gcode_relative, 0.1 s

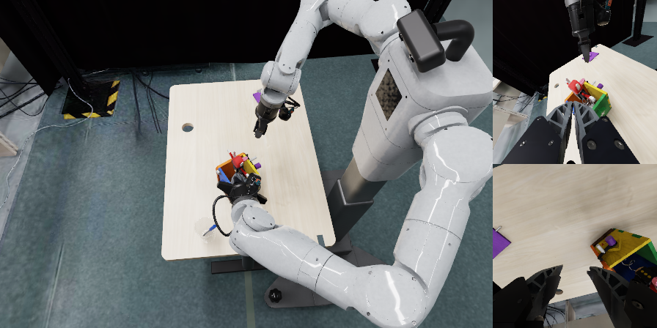R 338 -190 174, 24 0 -97, 29 95 7, 48. L 417 24 230, 6 -85 -52, -86 22 -46, 0. Camera 428 470 1071, -4 -50 -86, -100 9 0

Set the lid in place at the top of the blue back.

T1 G91 G1 X-3.0 Y-10.8 Z-4.1 A-0.4 B0.8 C-3.9 S48.4
